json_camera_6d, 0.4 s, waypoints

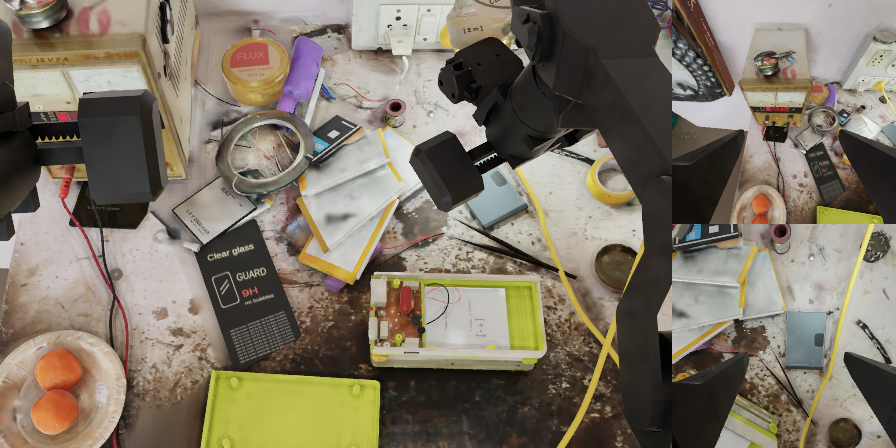R 150 -56 724, -12 29 95, 86 -45 25, 86. L -198 -64 482, -6 -36 93, 100 -6 4, 86. Camera 683, 0 -48 -88
{"right": {"position": [0.150, -0.056, 0.724], "rotation": [-0.494, -0.848, 0.194, 0.861, -0.446, 0.245], "gripper": 0.086}, "left": {"position": [-0.198, -0.064, 0.482], "rotation": [-0.041, -0.930, -0.365, 0.997, -0.061, 0.043], "gripper": 0.086}}

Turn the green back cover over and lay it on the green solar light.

{"right": {"position": [0.057, 0.049, 0.660], "rotation": [-0.794, -0.607, 0.021, 0.560, -0.719, 0.412], "gripper": 0.086}, "left": {"position": [-0.198, -0.064, 0.482], "rotation": [-0.041, -0.931, -0.363, 0.997, -0.061, 0.043], "gripper": 0.086}}
